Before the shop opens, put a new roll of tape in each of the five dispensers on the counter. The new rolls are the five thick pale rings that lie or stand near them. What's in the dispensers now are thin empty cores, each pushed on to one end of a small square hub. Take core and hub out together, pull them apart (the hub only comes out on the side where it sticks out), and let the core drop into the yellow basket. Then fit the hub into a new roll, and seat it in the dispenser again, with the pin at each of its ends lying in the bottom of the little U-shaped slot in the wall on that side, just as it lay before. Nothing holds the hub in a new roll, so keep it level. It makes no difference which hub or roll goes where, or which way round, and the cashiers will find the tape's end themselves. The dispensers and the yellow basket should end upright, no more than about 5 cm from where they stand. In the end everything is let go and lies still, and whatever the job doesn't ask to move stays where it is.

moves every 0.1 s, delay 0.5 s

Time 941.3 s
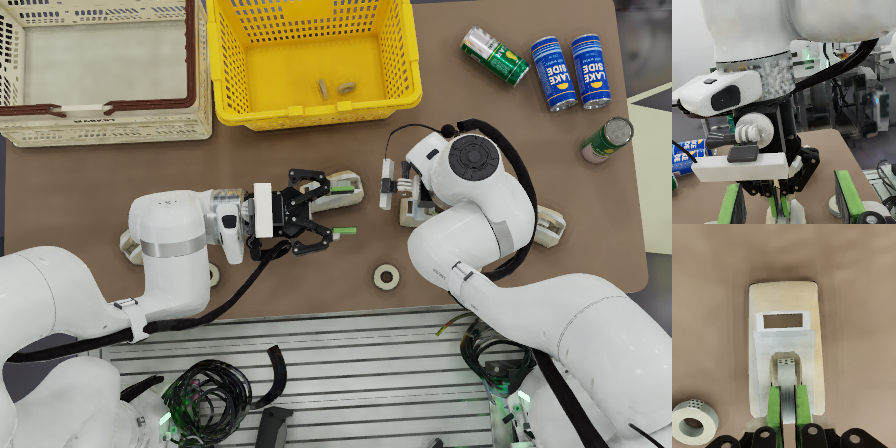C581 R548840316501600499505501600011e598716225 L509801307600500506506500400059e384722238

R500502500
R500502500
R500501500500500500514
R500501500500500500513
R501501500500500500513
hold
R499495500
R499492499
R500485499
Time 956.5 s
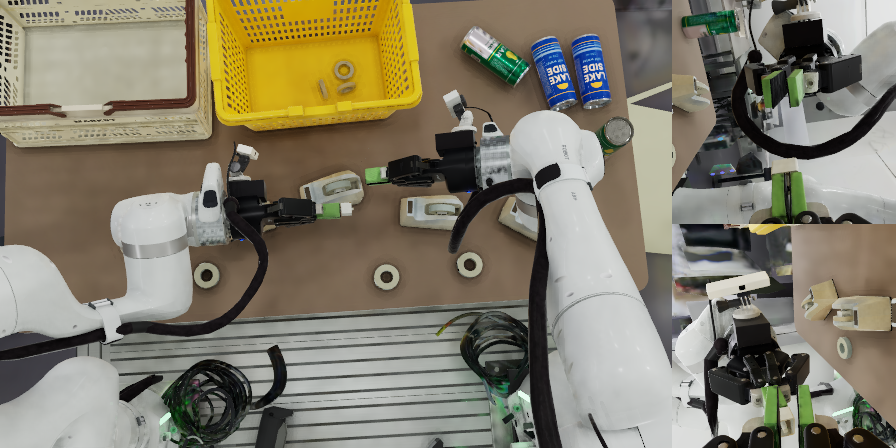C581 R513800315402516495516599501014e588718223 L502801306600500506500400500003e372726239

hold
hold
hold
R498499502499500498500
R496497503500499496500
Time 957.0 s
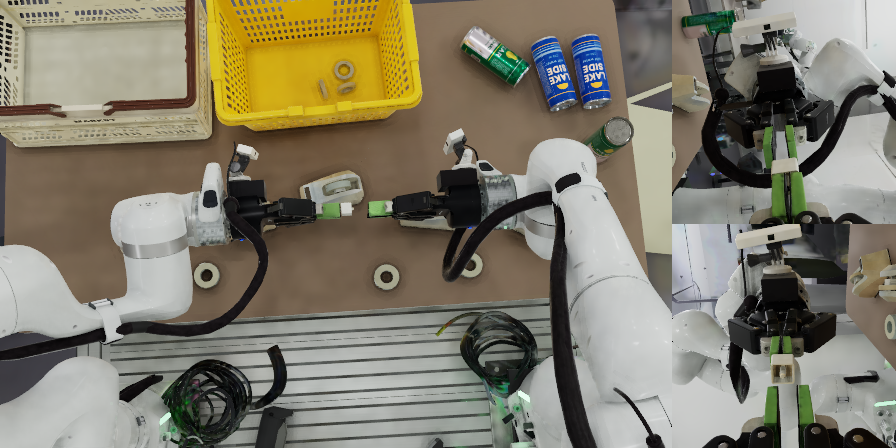C581 R514802307400500493500600501014e592717227 L502801306600500506500400500003e372726239

R492497502500499496500
R489499500
R488502499
R488502500
R491501500
R494501501
R497501501501500500486
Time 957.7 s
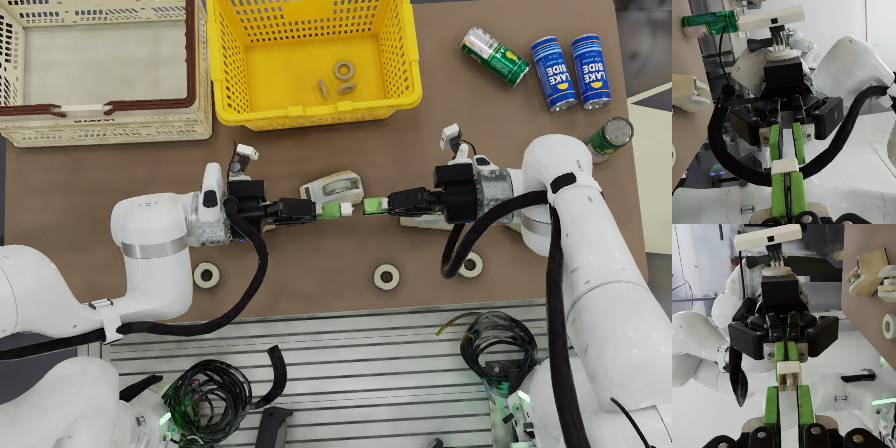C581 R511801308400503492503600500014e592717226 L502801306600500506500400500003e372726239

R498501500501500500486
R499501500500500500488
hold
hold
hold
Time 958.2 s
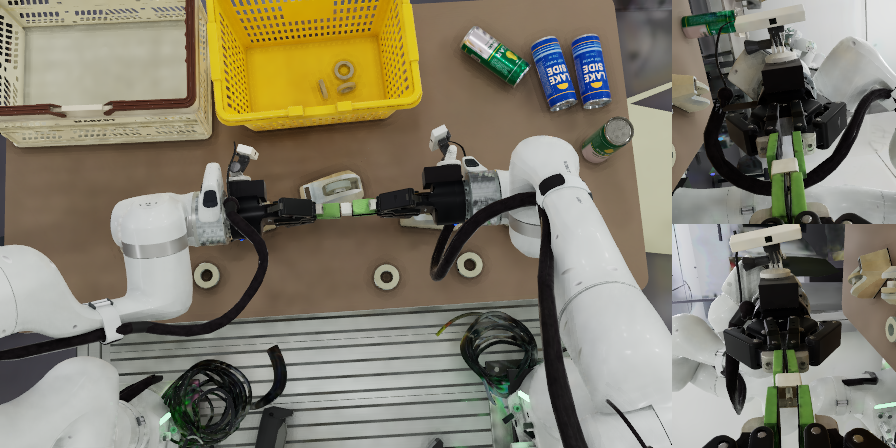C581 R507801308400503492503600500012e591717226 L502801306600500506500400500003e372726239

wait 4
L499500500500500500514
L499500500500500500511
L498500500500501500510
L498499499
L491499499
L484499499
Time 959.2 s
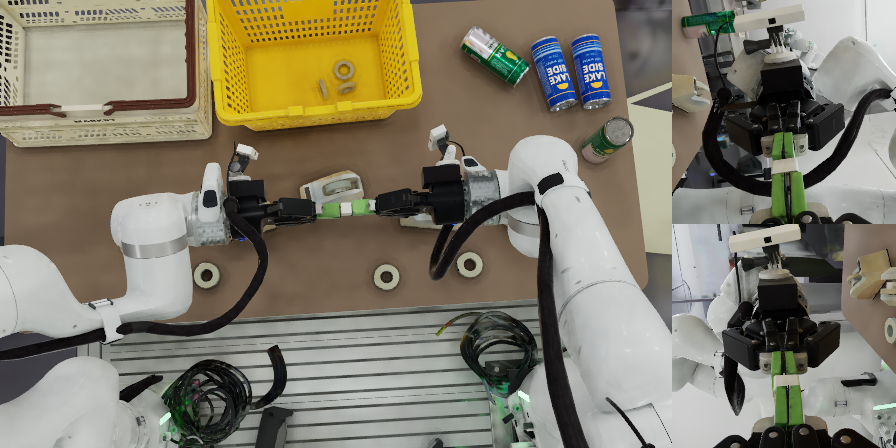C581 R507801308400503492503600500003e591717226 L502801307600500506500400500004e372726239

L474500497500500501500
L470502495500500503500
R502501500 L469508493501500510540
R504501500 L470513490502500516540
R517500500 L469519488502501523540
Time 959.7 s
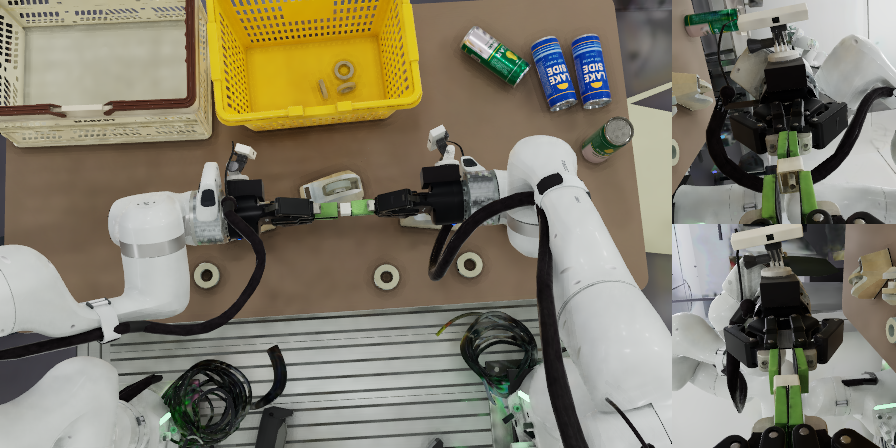C581 R507801308400503492503600500003e591717226 L499802307600501506501400500014e370726237

R530500500 L468522485502501527539
R549499501 L466524485502502529530
R559500500500500501498 L467524485503502529522
R566499500500500502498 L465526485502503529513
R567500499 L466525485502503529505
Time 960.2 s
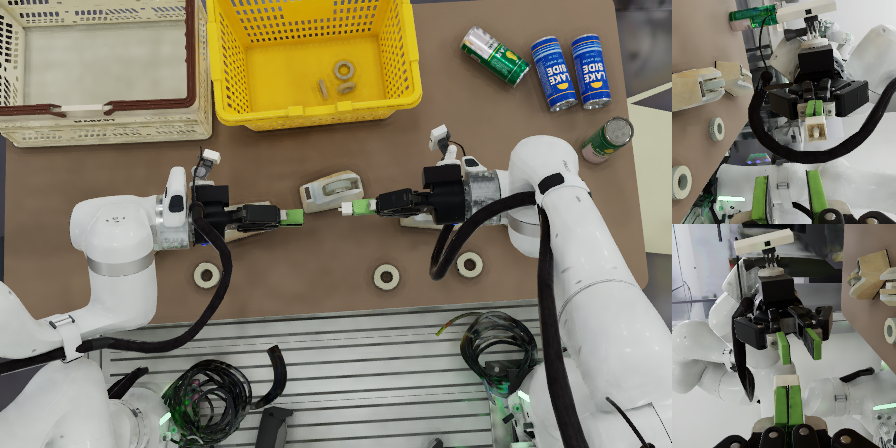C581 R509802308400504492504600500003e592717227 L484809303597523506523403497033e362728224

R565500501500499502498 L465525486501503530500
R563500502e526498521 L465525487501503530500
R549500501 L464526486500503530500
R537500499500499501498 L464526487500503530500
R517499498 L465524488500504529500
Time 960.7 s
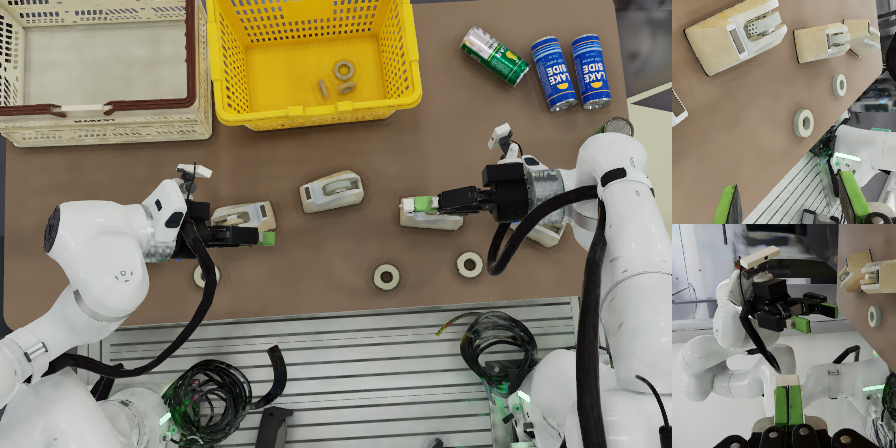C581 R539802309400502494502600500003e596716229 L467824296572569504569428490063e369725203

R509500499 L467523489500504528500
L473519491500502523500
L478514494500502518500
L488507497500501510500
L493503500500500505500
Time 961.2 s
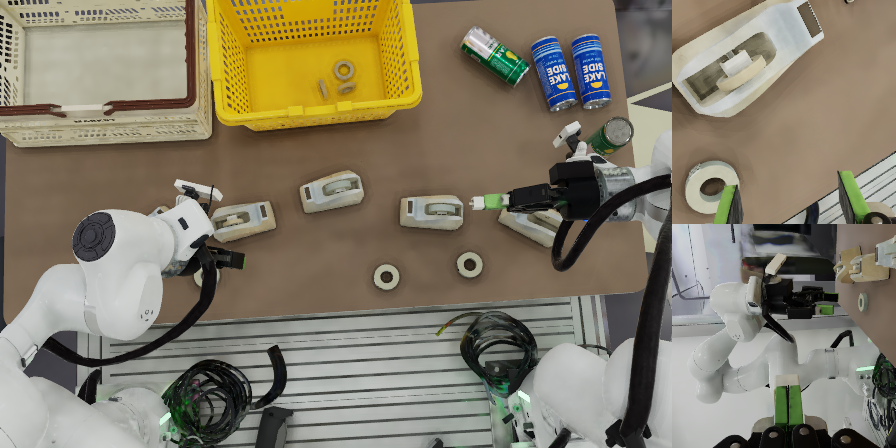C581 R563802310400499494499600499003e604716236 L449837288527596501595474483063e383723192

L498500501
L498500501
hold
hold
hold
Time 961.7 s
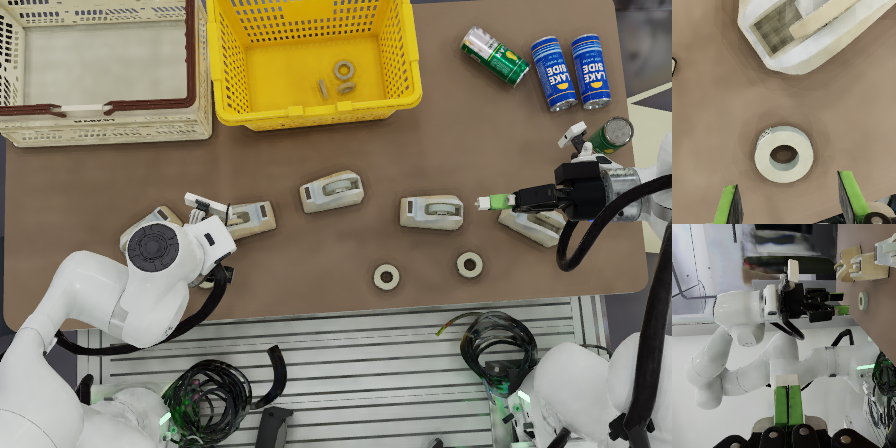C581 R563802310400499493499600499003e605716237 L440844285500600500598500479063e392721192

hold
hold
L500502500
L501504500
L501510501
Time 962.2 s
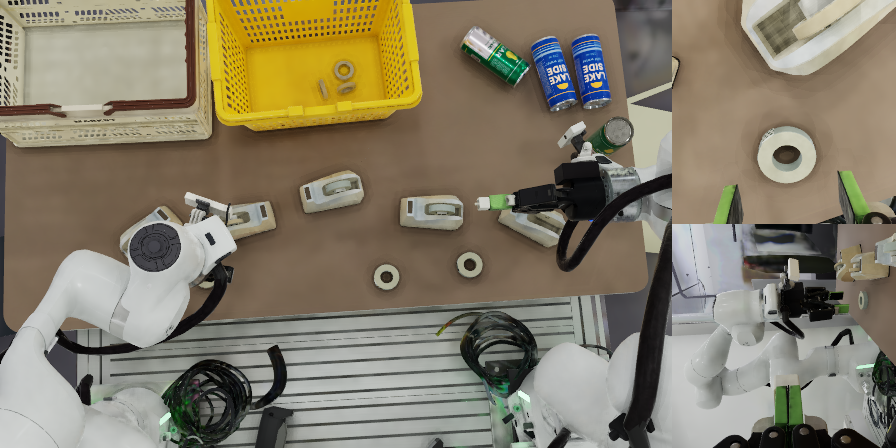C581 R563802310400499493499600500003e605716237 L440844285500600500598500480063e392721192

L501515501
L500520500
L500520500
L500517501
L500513501
L500507501
L500504500
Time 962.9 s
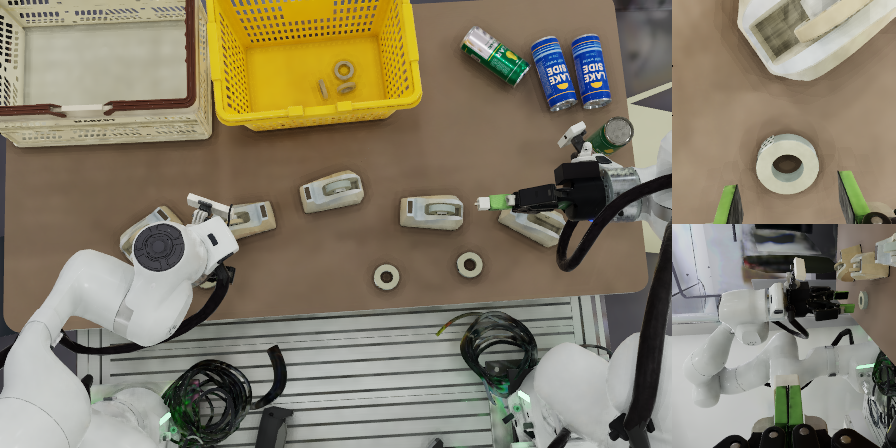C581 R563802310400499493499600500003e605716237 L440849285499600500598501480063e394720196

L500502500500500499460
L500502500500500500460
L500501500500500500460
L500500501501500500460
L500500501501500499460
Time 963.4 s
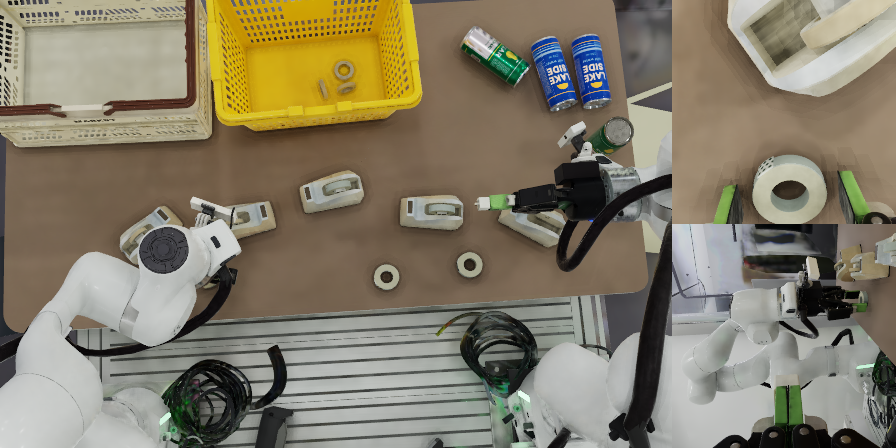C581 R563802310400499493499600500003e605716237 L440855285499600500598500480063e397718202

L500501500500500499460
L500494499500500500460
L500488499
L506471501500502497490
L512460502500504494490
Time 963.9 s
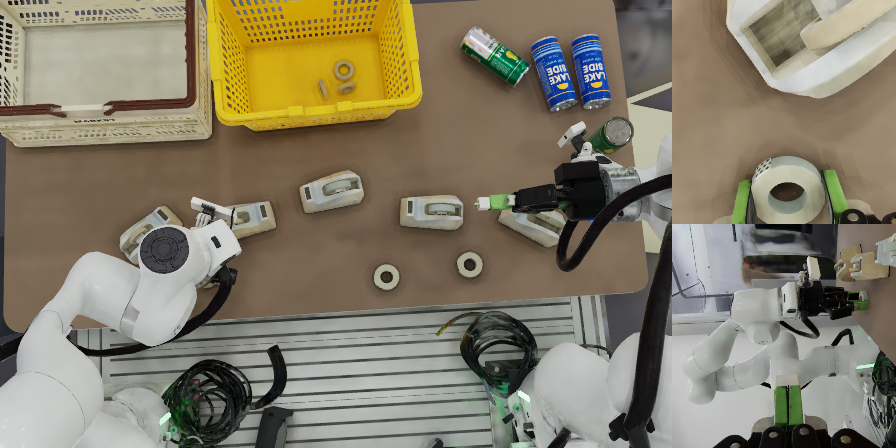C581 R563802310400499493499600500003e605716237 L440856286500600500598500480044e397718202

L529448505501510487490
L540444507502515482490
L552443509504518477490
L556443511506520475490
L560447512509520473490
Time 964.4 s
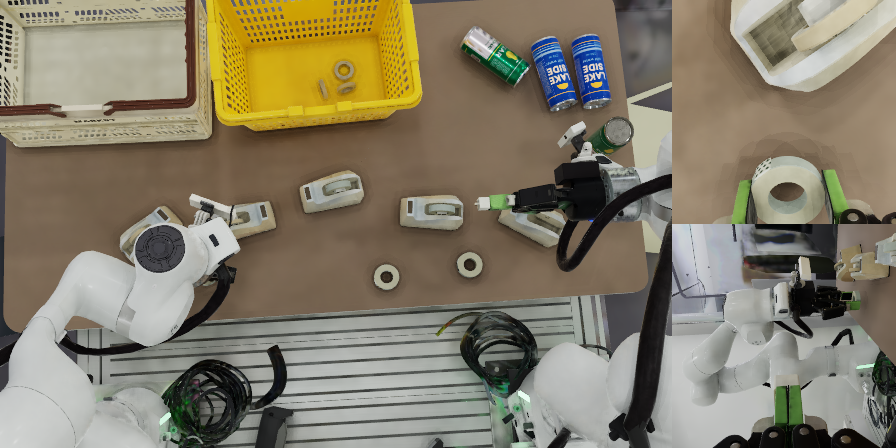C581 R563802310400499493499600500003e605716237 L442846286504600500597497477044e392720197

L559450513510519473490
L558463513512518474490e484498533
L559473513514517475490e490496545
L560489515516515475490
L560496515517514474490
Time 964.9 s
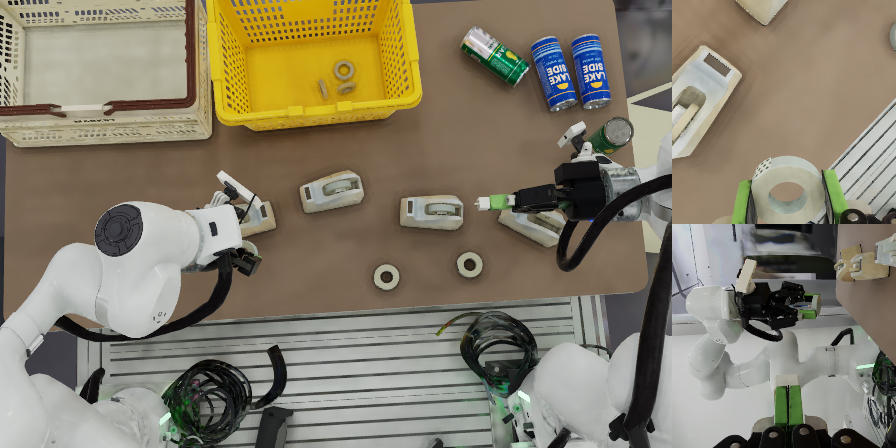C581 R563802310400499493499600500003e605716237 L468815292543590503576466444044e378723196

L550498514515511476490
L539500512513508482490e504505558
L536501511512507484490e510506551
L533503509511505486490
R495500500 L535501510512504485490
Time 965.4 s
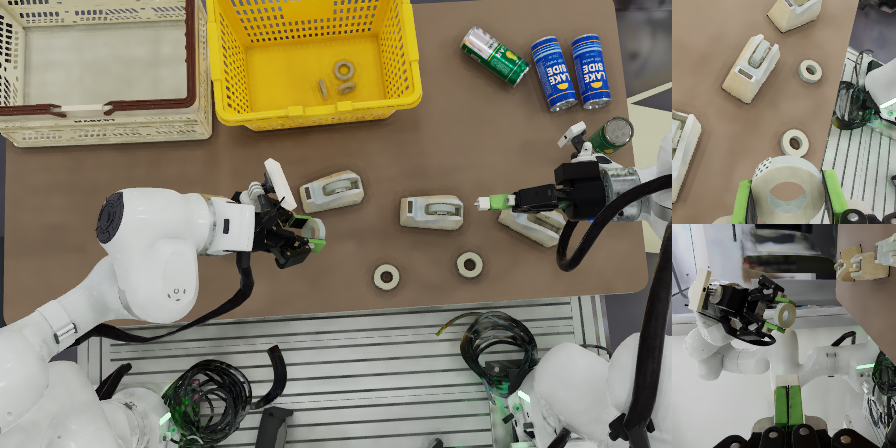C581 R563802310400499493499600500003e605716237 L497803298578562505537460416044e372723216

R495500500 L529500509511502487490
R491500500 L540499513515503482490e551489507
R478500500 L547498513519503479490e577483493
R463500499 L550501516520502479490
R464501499 L537501510514501486490
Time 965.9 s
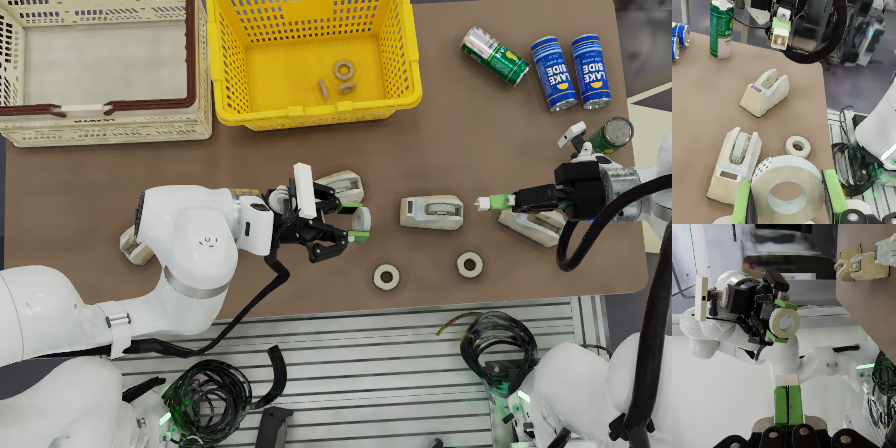C581 R563802310400499493499600500003e604716237 L515803302593537505516472405044e379724238

R476500501 L526495508512501489490e612510439
R492500503 L512498507506500493490e567512464
R496501502 L504501502e524507489
L499495502
L497496502
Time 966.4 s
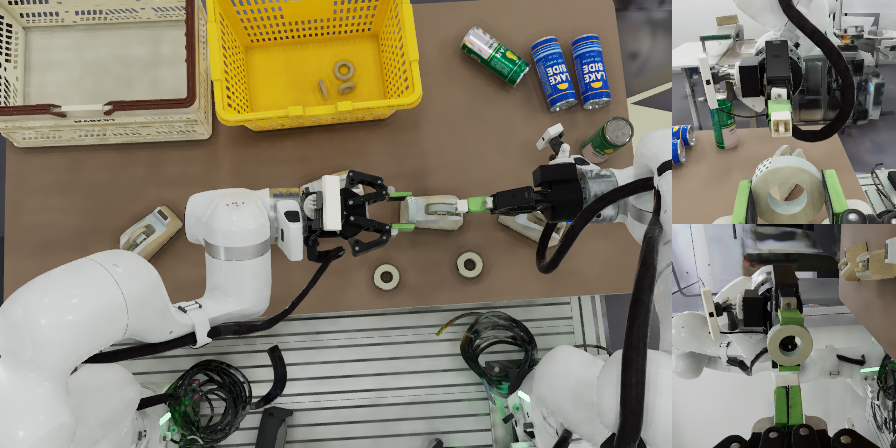C581 R550802309400500492500600500003e601716234 L535802307600507506506495400044e409721237

hold
hold
hold
hold
hold
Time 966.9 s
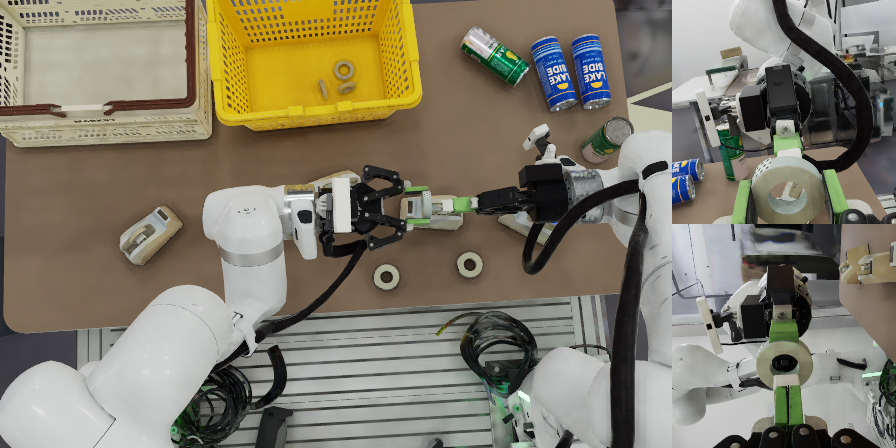C581 R548802309400499493499600500003e600716232 L538802309600500506506500400044e431723224

hold
R499500500
R498500500
R494499500
R491499500
R488500499
R488500499
R491500499
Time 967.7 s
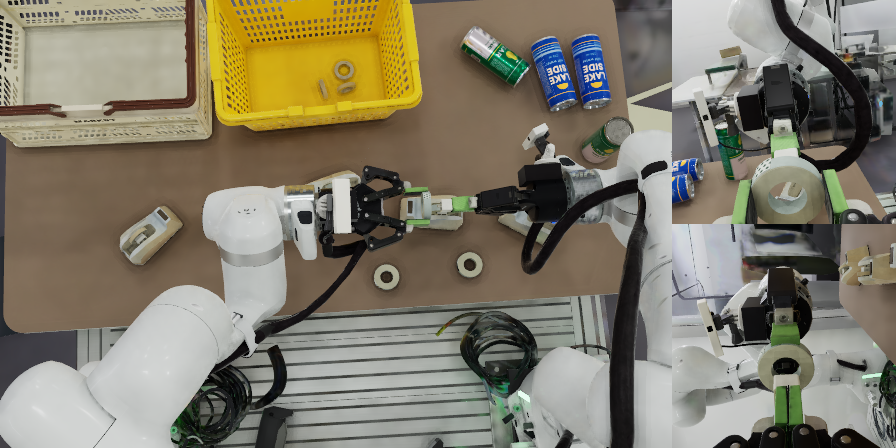C581 R547802309400499493499600500003e599716232 L538802308600500506506500400044e431723224

R494500499
R498500499
hold
hold
hold
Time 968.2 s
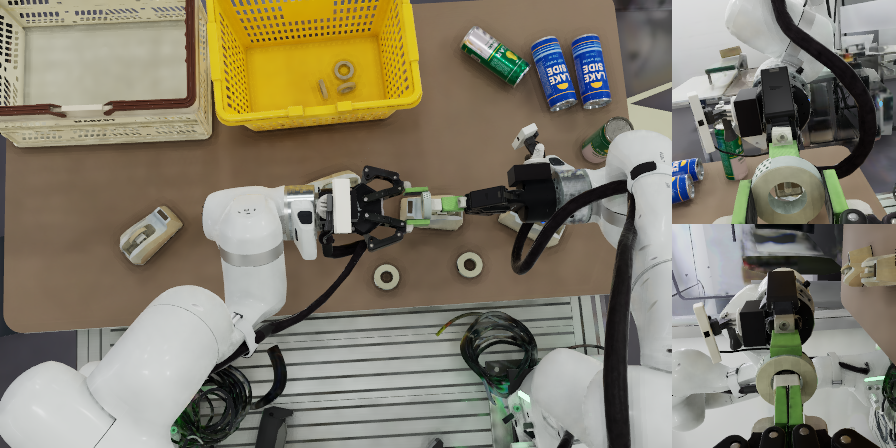C581 R542802309400499493499600500003e599716232 L538802308600500506506500400044e431723224

R498499500
R497499500
R495500500
R494501500
R495500500
R497500500
R499500500501501500514
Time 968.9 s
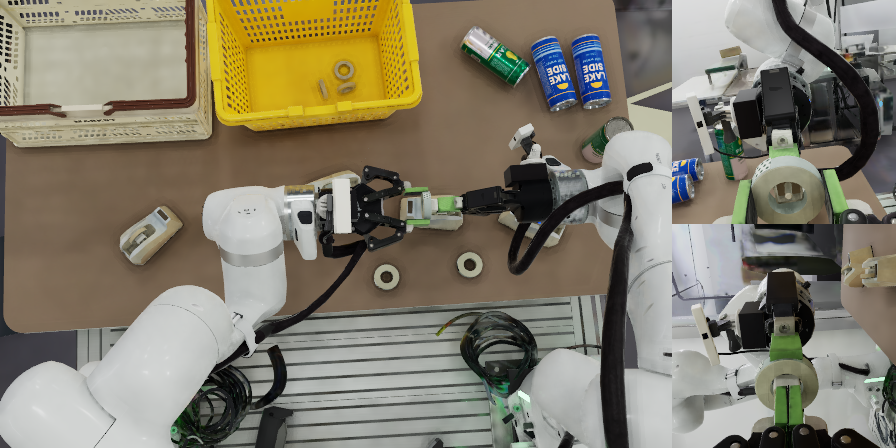C581 R541801309400499493499600500003e598716231 L538802308600500506506500400044e431723224

R499502500501501500510
R499501499500500500509
hold
R502500500
R504500501
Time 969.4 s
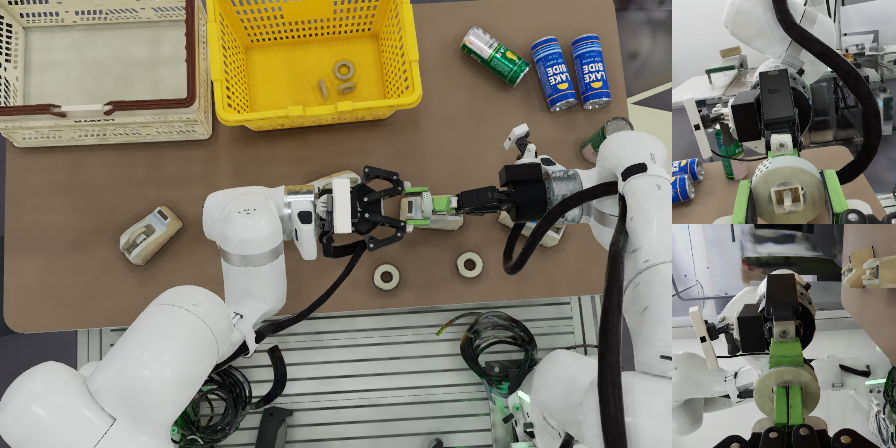C581 R540802309400499493499600500004e598716231 L538802308600500506506500400044e431723224

R511499501500500499500
R518498501
R521495500500499493500
R520493500501499487500
R511488500501499478511
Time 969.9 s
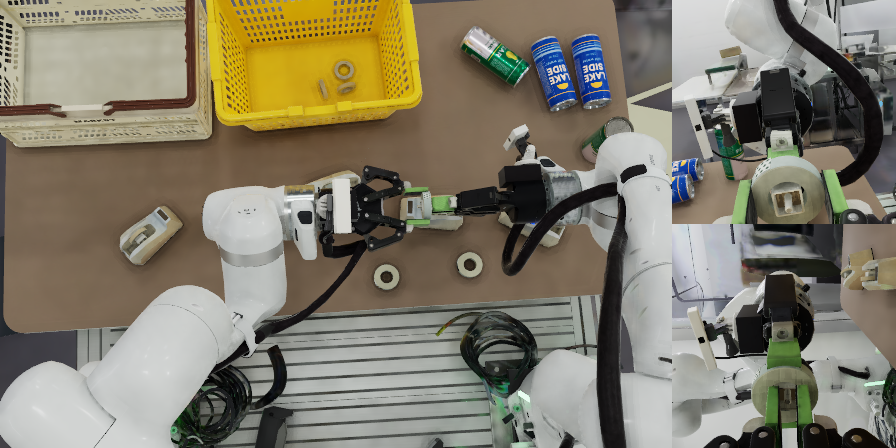C581 R540802309400500494500600500013e597716230 L538802308600500506506500400044e431723224

R504487498501500474511
R498488498501500471508
R495489498501500471500
R494491499501500471500
R493491500501500471500e487517471
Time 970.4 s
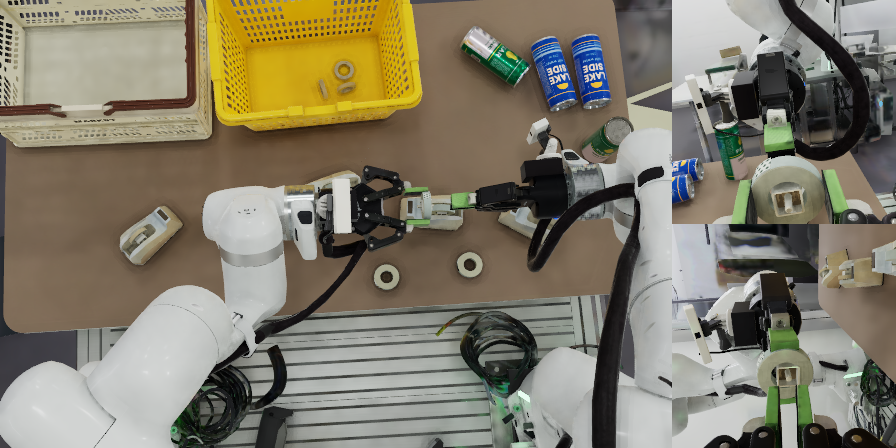C581 R549799310402518494518598501015e592718220 L538802308600500506506500400044e431723224

R493491500501500471500e491514478
R492491500501500471500
R492494500501500471500
R491495500501500471500
R490495501501501471500
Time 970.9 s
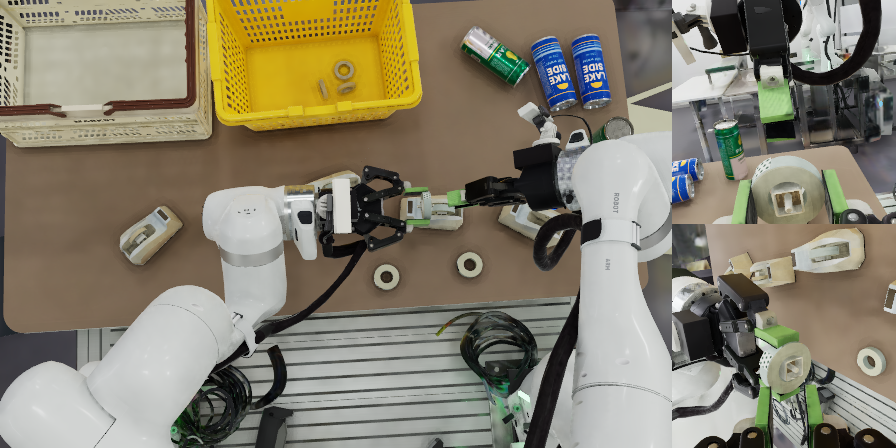C581 R546794309425566495566575504024e578728197 L538802308600500506506500400044e431723224

R490495500501501471500
R492497500501500475500e489502507
R494498501501500480500e492500509
R498499501500500488500
R499499501499500494500
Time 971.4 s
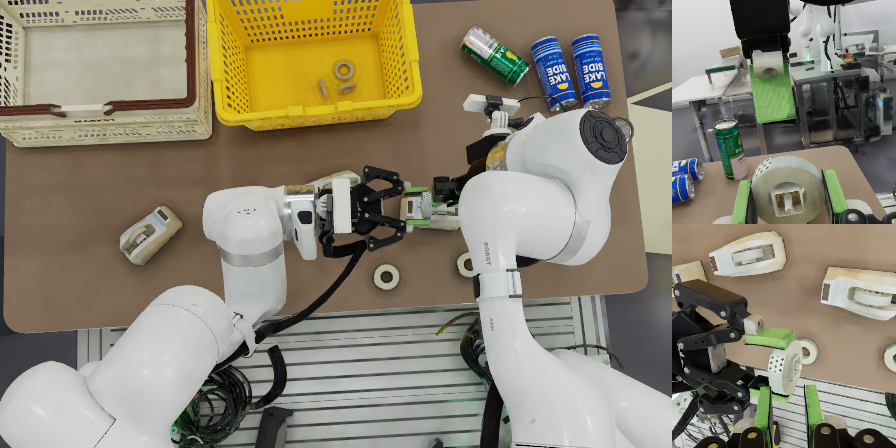C581 R540790309469595498595531506024e571734191 L538802308600500506506500400044e431723224

R502499501
R502499501
hold
hold
hold
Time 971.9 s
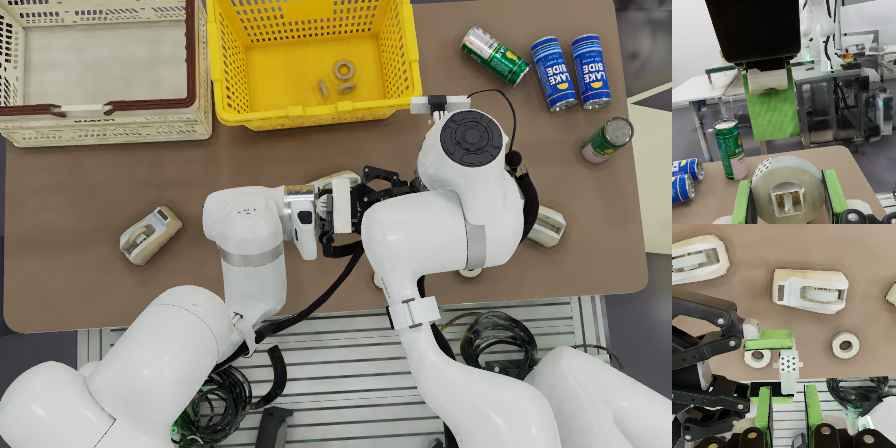C581 R537789309499600500600501507024e566736193 L538802308600500506506500400044e431723224

hold
hold
hold
hold
hold
R500502500500501500500
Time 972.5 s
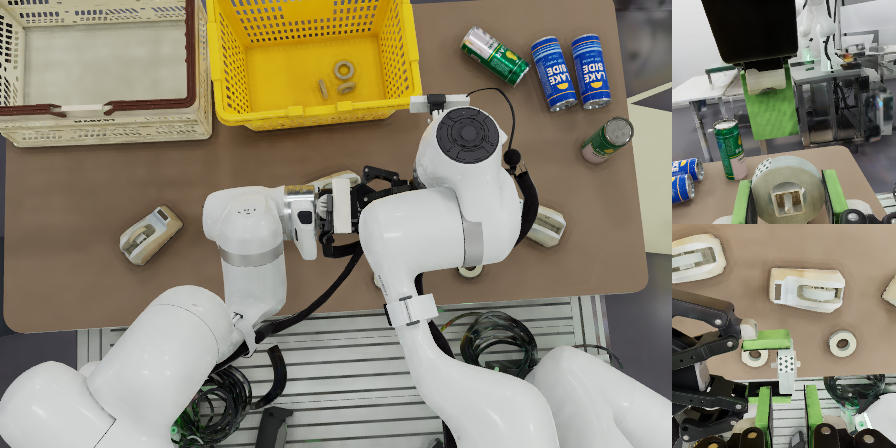C581 R537789309499600499600501506024e566736194 L538802308600500506506500400044e431723224

R499504500500502500500
R499509500
R499512501
R499514501
R499514501
R499511500
R500507500
R500503500501500501477
R499503500501500501477
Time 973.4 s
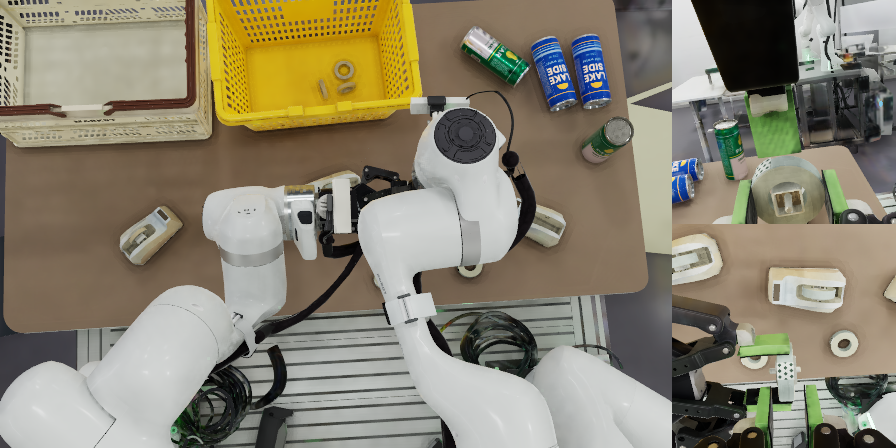C581 R537793309500600498600500505024e566736194 L538802308600500506506500400044e431723224

R499502500501500500479 Le504501496
R500501500501500500489 Le504501496
R500501500500500500489
R500501500500500500489
L499499500500499500515
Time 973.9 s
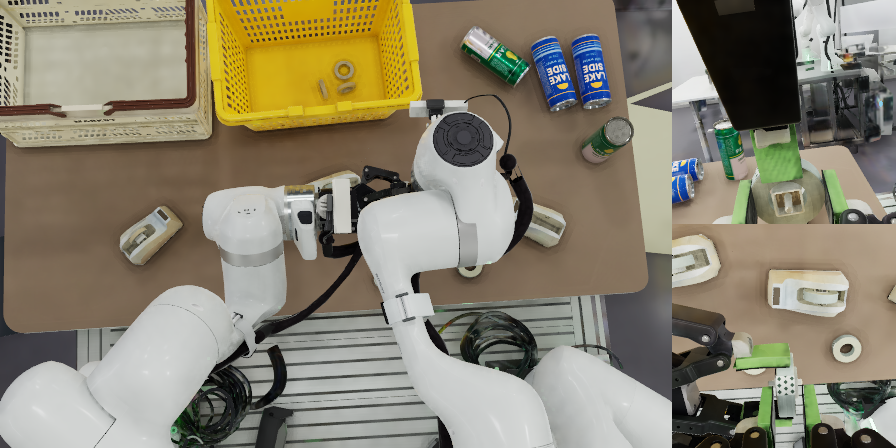C581 R537796309499600499600501504012e565736193 L538802308600500506506500400044e432723224

L499499500500499500515
L499499500500500500515
L499500500500500500510
L493501499
L487501499
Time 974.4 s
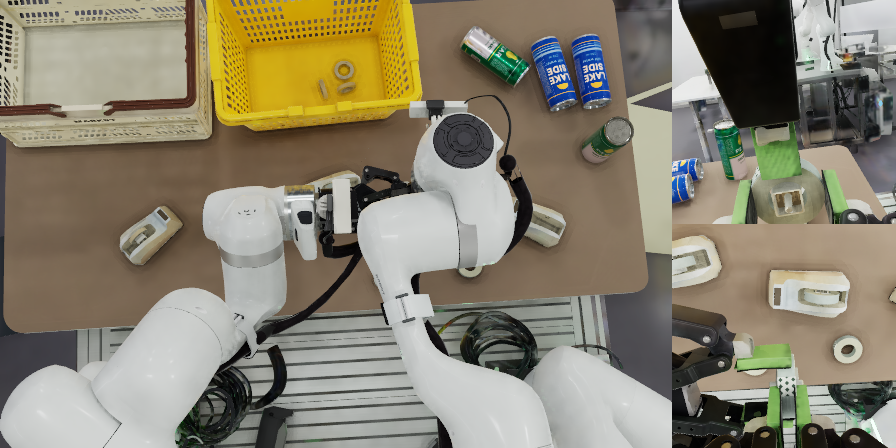C581 R537796309499600499600501505011e565737193 L538802308600500506506500400044e432723223

R503502500500498500490 L476500498e474492509
R507504500500497500490 L469499499e472492506
R522512500500490500490 L472500498
R534518499501483500490 L480499497
R550526499501477500490 L492500497
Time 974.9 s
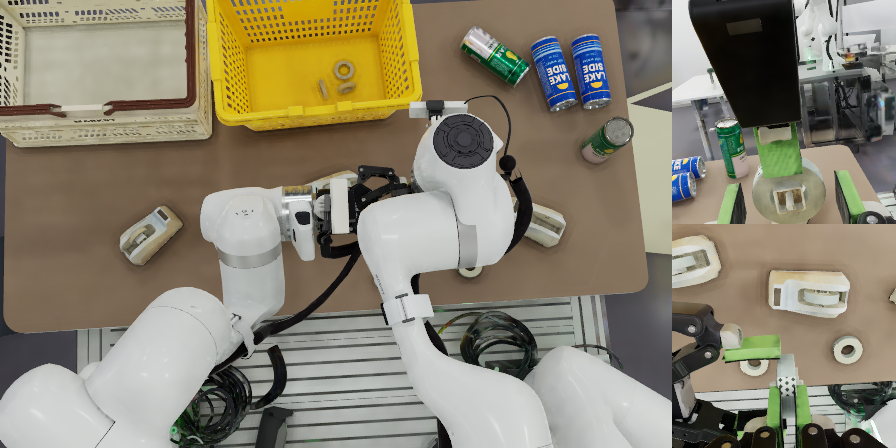C581 R537797309499600499600501504011e566737193 L536802308600500506506500400059e430722224

R557530499501472500490e527488493 L498500498
R561533499500471500490e529486497
R559534499499470501490
R559533500500470500490
R559532501500471500490
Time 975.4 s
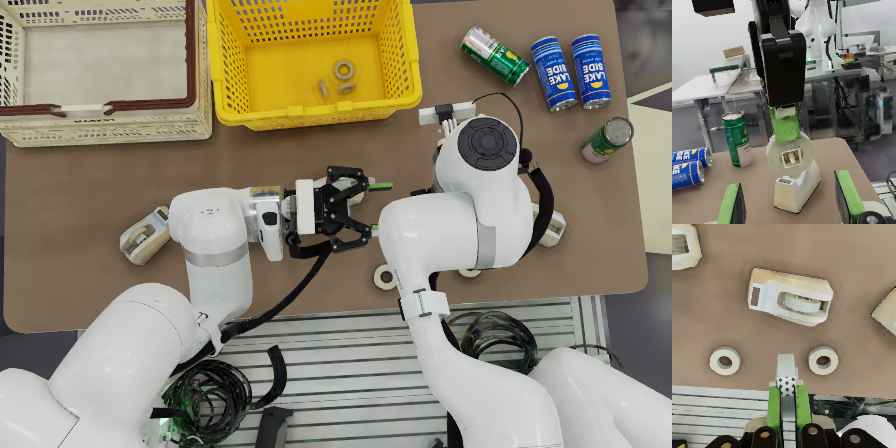C581 R550804309500600499596500529011e569735192 L524802308600501506506500400059e424720223

R552530500500474500490 Le505501498
R545526500500477500490 Le506502497
R530517501500484500490e516490509
R518511500500491500490e513492506
R506504500500496500490
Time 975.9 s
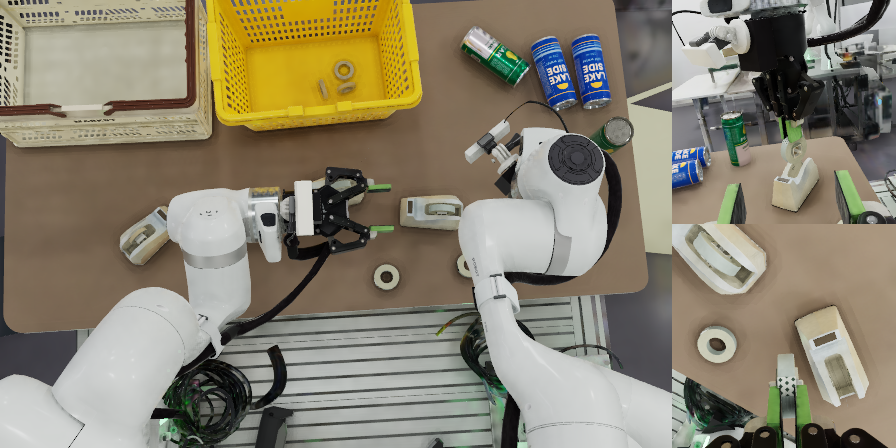C581 R582821309501600499566500575011e579730192 L524801308600500506506500400059e425720222

R502502499
hold
hold
hold
hold
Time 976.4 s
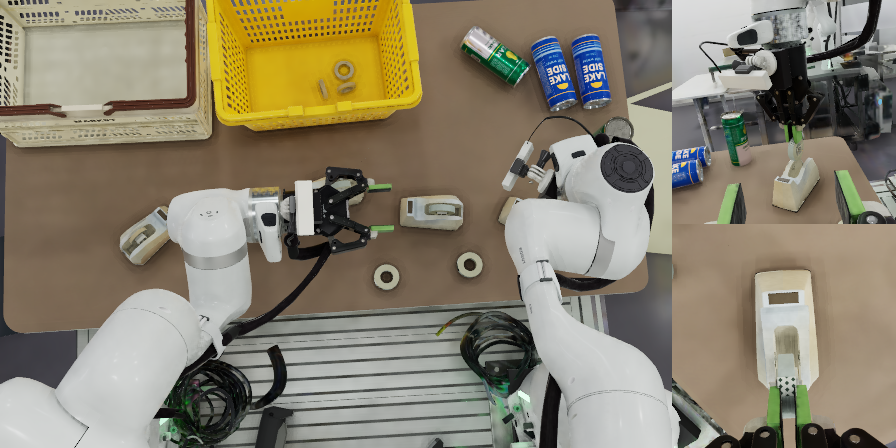C581 R596829310500600500546500589011e584726195 L524801308600500506506500400059e425720221

hold
hold
hold
hold
R500501500
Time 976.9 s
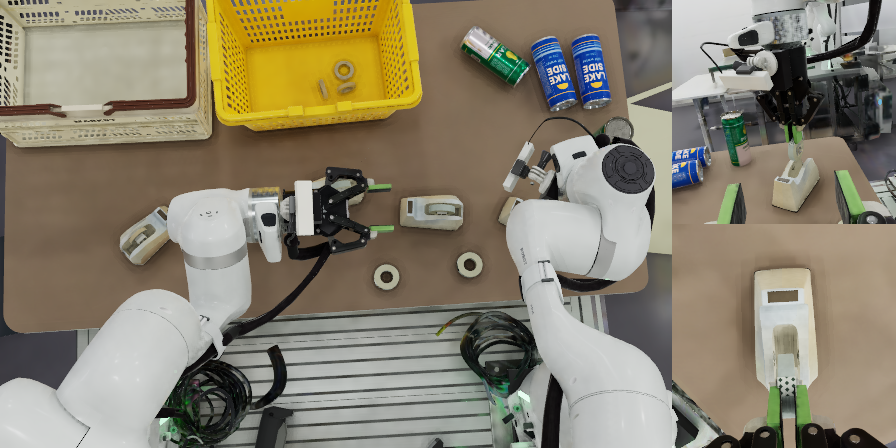C581 R596829309501600500546500589011e585726196 L524802308600500506506500400059e426721221

R501503501
R501508501
R501512501
R500515501
R499515501
R498516501
R499516501
R499513501
R499510501
R499505501
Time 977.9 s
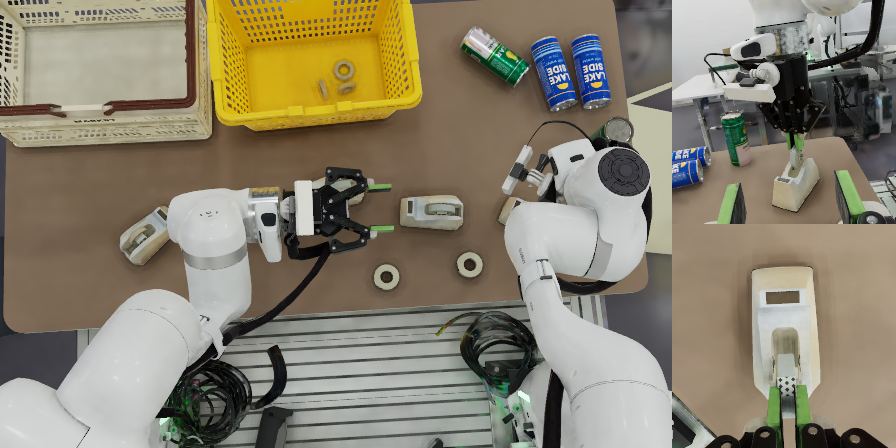C581 R596835309501600499546500589011e585725198 L524802308600500506506500400059e426721221

R499503501
hold
hold
hold
hold
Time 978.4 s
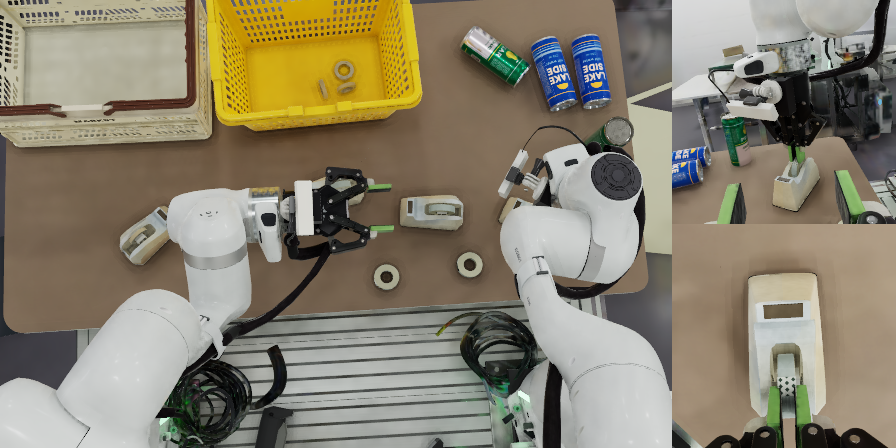C581 R596840310501600500546500589011e586723201 L524802308600500506506500400059e426721221

R500501500500499500514 L493502499499500502464
R500500500500499500513 L486505499497500505464
R500500500500500500513 L468509497494500512467
L455512497491500518476
R500495501 L441514495489499523485
R500493500 L436516494487498524494e526520456
R500486499 L432516495487496525500e526522465
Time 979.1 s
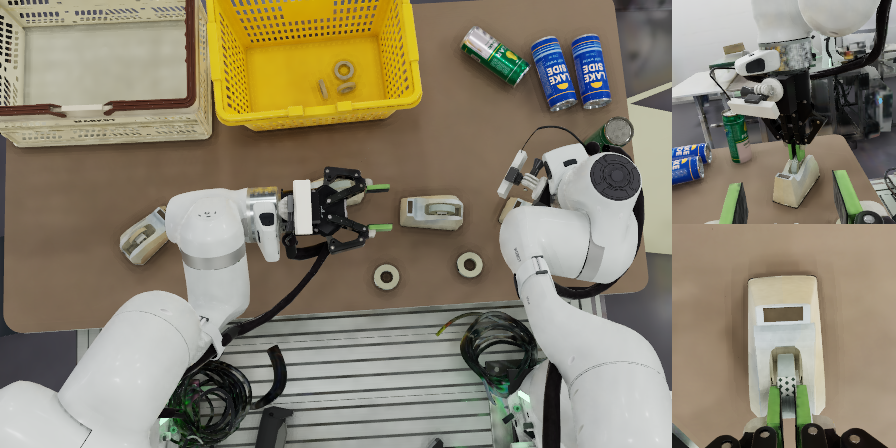C581 R596841309501600499545500589020e586723202 L521803308600504507507498400048e428722216

R500480498 L432517495488496525500
R489477498499503505500 L433516496489494525500
R479478498498505509500 L433517496489493525500
R459481498498509516490 L433517496490493526500
R446482497497513520490 L434516496490492525500
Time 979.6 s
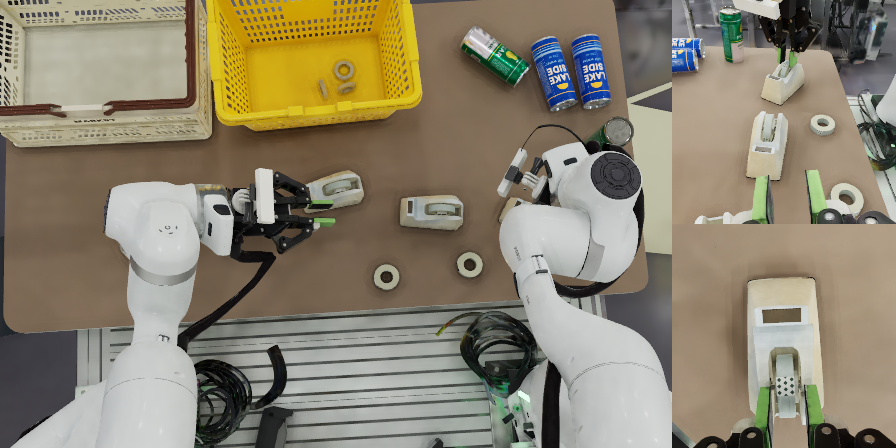C581 R596838310501600500545500589024e586723201 L491812307589544506516481403024e439729197

R435483496495515523492 L433515497491491525500
R434482497494515524500 L432516497492491525500
R432482497492514525500 L433517497494490526500
R432483497491514525500 L433517498495490526500
R432482497489513525500 L440515498497491524500
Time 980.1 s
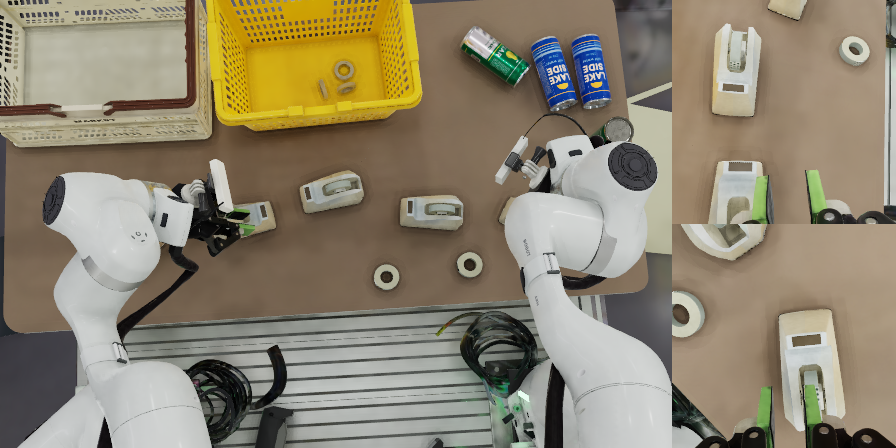C581 R580828309479598498556514582014e588724197 L456822305558581504540476412024e450738191

R432482498488513525500e520490519 L447514498498491521500
R432482498487511525500e519489525 L463510499499494514500
R432483499486510525500 L476506499499497509500
R433482499485509525500 L491500501500499504500
R433482499485508524500 L497499501
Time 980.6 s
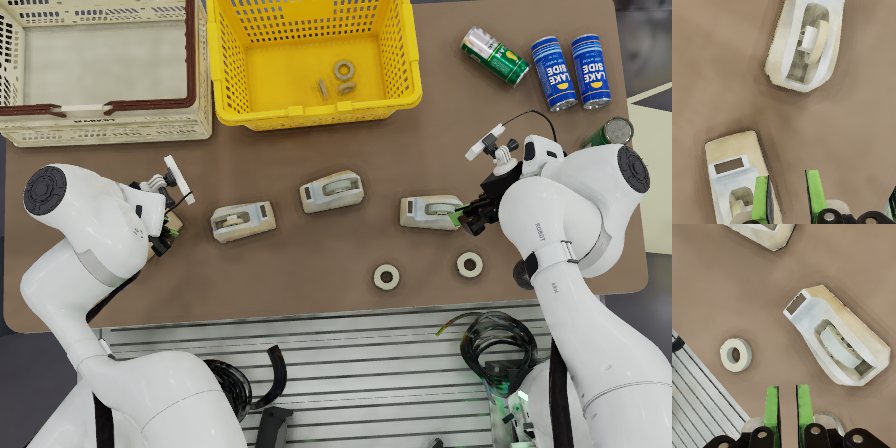C581 R545819307438578495561552559014e595722201 L420831303515599501565491424024e460746195

R432481498484506524500 L502499501
R432481498484505525500
R440484500485504523500
R447487500487502520500
R463488500491501513500
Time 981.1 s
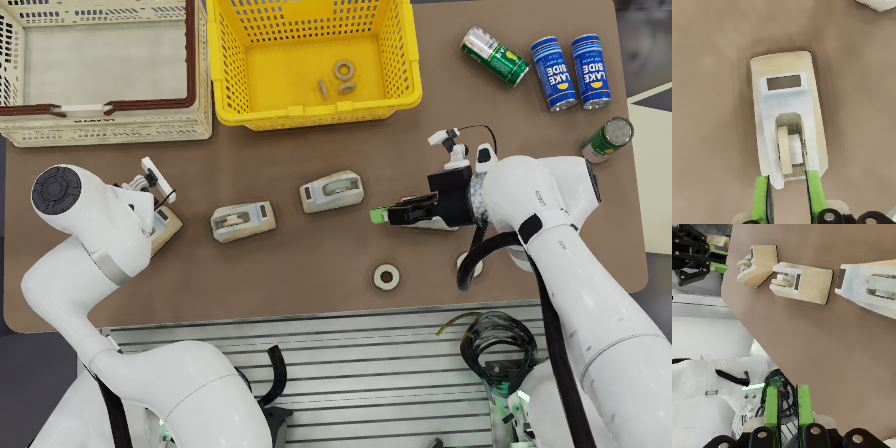C581 R509810306409540493537588529014e599717217 L408834302500600500571500429024e466751198

R477491500495500508500
R492495499498500503500
R497497499
hold
hold
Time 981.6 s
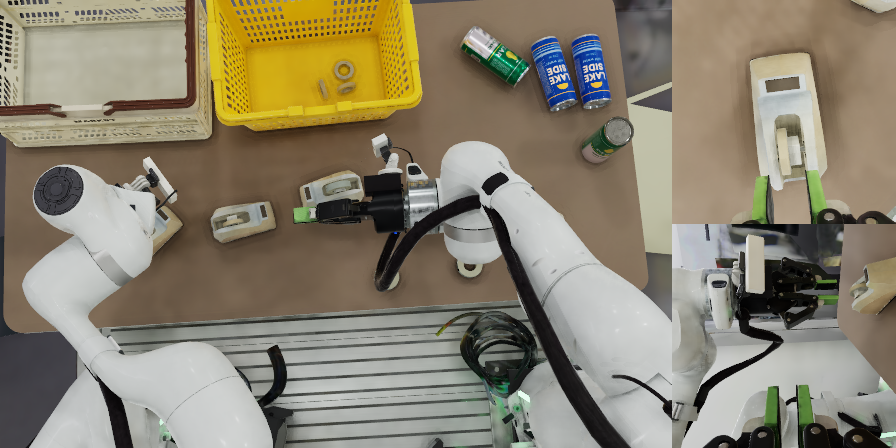C581 R480803305400502493502600501014e595717237 L409834302500600500570500429024e466751198

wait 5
L500502500
L500503501
L500508501
L501512501
L500515501
L500515501
L499512501
